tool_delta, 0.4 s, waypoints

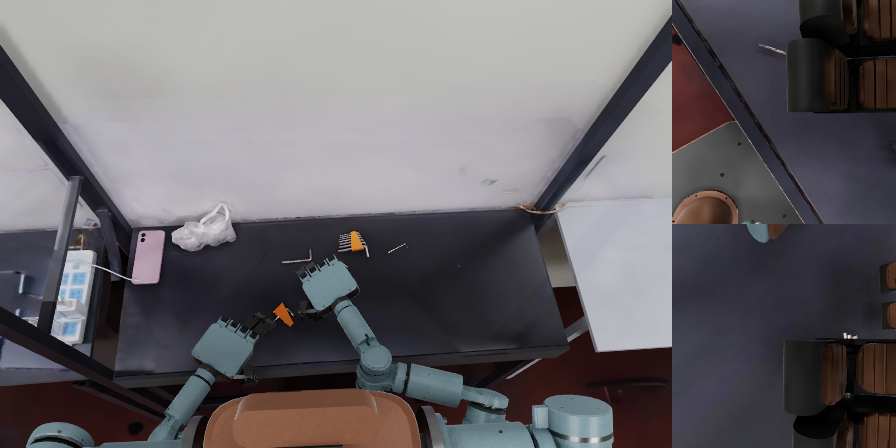R -29 1233 416, 14 98 -17, 7 -18 -98, 76, tips -75 -64 115, -94 -152 119, -71 -165 115, -14 -82 62, 6 -92 54. L -189 1245 277, -3 98 -18, 10 18 98, 117, tips -79 58 118, -105 188 105, -82 201 100, -12 82 61, 8 92 53. Camera 1284, 1 89 45, 100 -1 0

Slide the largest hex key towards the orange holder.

R503478488497497509501t500500500m500500500r500500500l500500500 L503493502501499497499m500500500r500500500l500500500
